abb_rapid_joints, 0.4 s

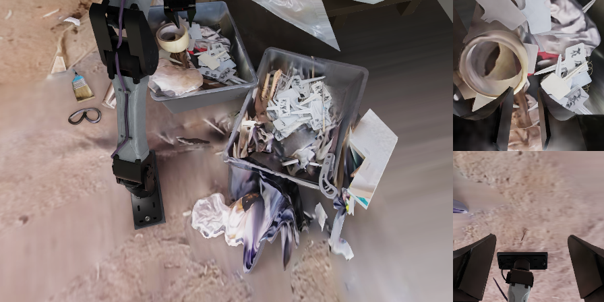R joints -12 86 110 -87 -5 -9, 277 -277 300, 45 0 -89, -2 -100 -2, 87. L joints 63 130 134 -81 -4 -17, 203 635 149, 4 23 -97, 99 -17 0, 29. Camera 198 -13 772, 5 36 -93, 97 -22 -3
T_ROB_R: MoveAbsJ [-11.7,86.2,109.6,-87.0,-5.3,-8.8], vmax, fine, tool0;
T_ROB_R: g_MoveTo 87.0;
T_ROB_L: MoveAbsJ [63.0,130.3,134.0,-81.0,-3.7,-16.7], vmax, fine, tool0;
T_ROB_L: g_MoveTo 29.1;

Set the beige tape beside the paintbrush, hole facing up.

T_ROB_L: MoveAbsJ [63.0,130.4,134.3,-79.7,-4.2,-17.1], vmax, fine, tool0;
T_ROB_L: g_MoveTo 29.9;
